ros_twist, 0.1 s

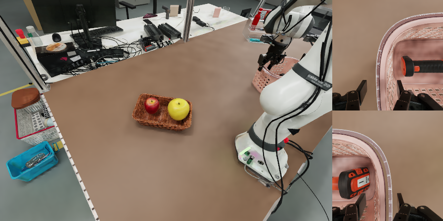R 105 -170 155, 0 0 -100, -49 -87 0, 55. L 246 83 157, -1 -2 -100, -50 -86 2, 55. Camera 2 1096 671, 48 -46 -75, -63 -77 8

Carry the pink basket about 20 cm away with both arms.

right_twist: {linear: {x: 0.004, y: -0.002, z: 0.000}, angular: {x: 0.00, y: 0.01, z: -0.02}}
right_gripper: {position: 0.015}
left_twist: {linear: {x: 0.000, y: 0.000, z: 0.000}, angular: {x: 0.02, y: 0.00, z: 0.01}}
left_gripper: {position: 0.015}
